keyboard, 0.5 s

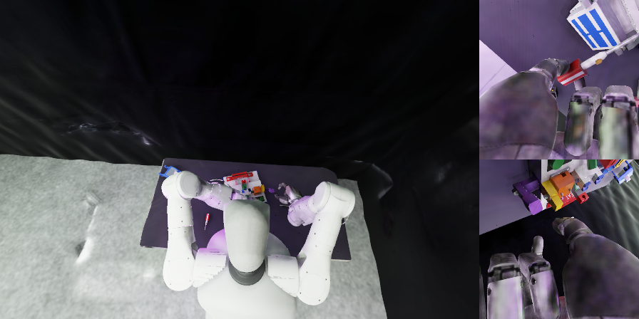R 247 1174 529, -57 71 42, -58 2 -81, 26, tips -39 -77 198, -35 -109 197, -18 -75 99, 1 -78 91, 19 -87 80. L 107 1228 396, 3 100 1, 97 -3 25, 16, tips -40 84 194, -40 109 195, -17 75 101, 3 76 93, 21 82 84. Camera 1324, 2 85 53, 100 -2 0

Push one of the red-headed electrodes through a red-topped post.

L> a2 w9 i2 j2 x4
